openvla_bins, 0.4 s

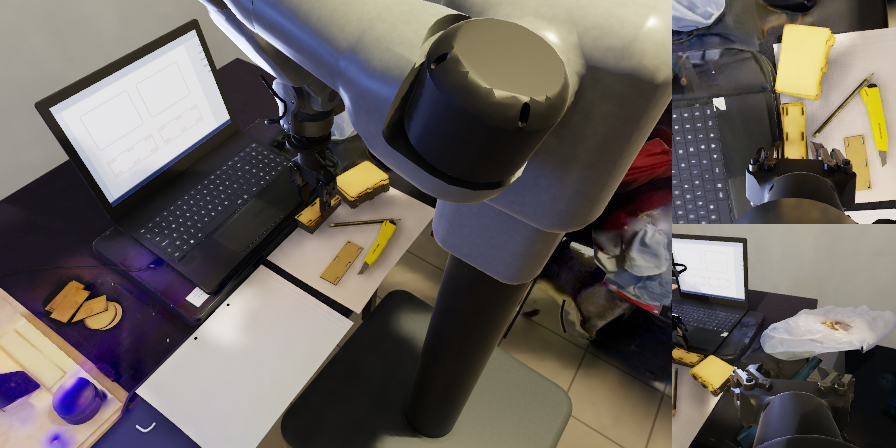R 215 -308 1041, -74 15 65, 40 -69 60, 89. L -42 -32 987, 0 66 76, 75 50 -44, 47. Camera 763, 0 -66 -75

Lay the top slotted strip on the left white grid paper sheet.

128 128 128 128 128 128 255 128 128 128 128 128 128 79
